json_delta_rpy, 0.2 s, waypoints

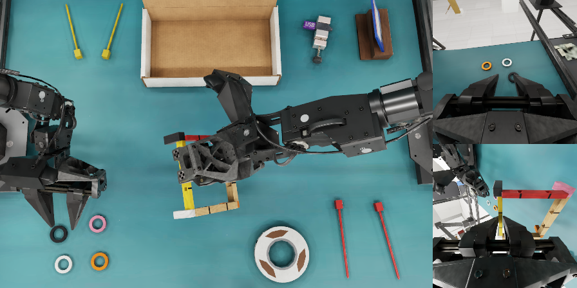R -84 49 145, -17 70 -69, 15 -68 -72, 8. L -148 280 52, -87 8 -49, 11 99 -3, 34. Camera -166 4 766, 21 0 -98, -2 -100 0

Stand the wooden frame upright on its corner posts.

{"right": {"position": {"x": 2.6, "y": 6.4, "z": -27.7}, "rotation": {"roll": -14.3, "pitch": 8.1, "yaw": -11.3}, "grip": 0.00}, "left": {"position": {"x": -10.4, "y": 15.7, "z": -9.5}, "rotation": {"roll": 1.4, "pitch": -1.1, "yaw": -6.9}}}
